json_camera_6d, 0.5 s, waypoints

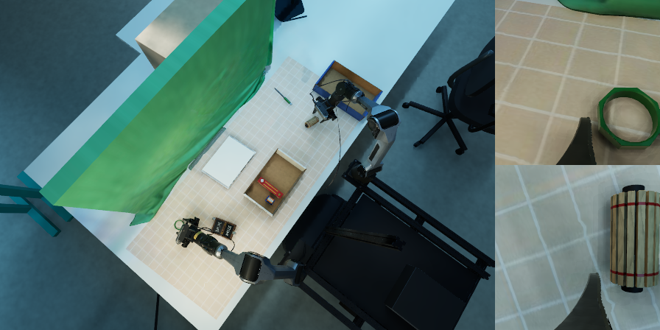R 382 -260 1251, -28 40 87, -55 -81 20, 59. L -322 305 1151, -74 -20 64, 40 -90 19, 65. Camera 1218, 0 -21 -98
{"right": {"position": [0.382, -0.260, 1.251], "rotation": [-0.788, 0.428, -0.443, -0.551, -0.811, 0.196], "gripper": 0.059}, "left": {"position": [-0.322, 0.305, 1.151], "rotation": [-0.538, -0.398, -0.743, 0.401, -0.896, 0.190], "gripper": 0.065}}

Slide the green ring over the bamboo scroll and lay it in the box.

{"right": {"position": [0.372, -0.249, 1.279], "rotation": [-0.799, 0.414, -0.436, -0.532, -0.824, 0.194], "gripper": 0.057}, "left": {"position": [-0.339, 0.301, 1.166], "rotation": [-0.524, -0.393, -0.756, 0.400, -0.897, 0.189], "gripper": 0.066}}
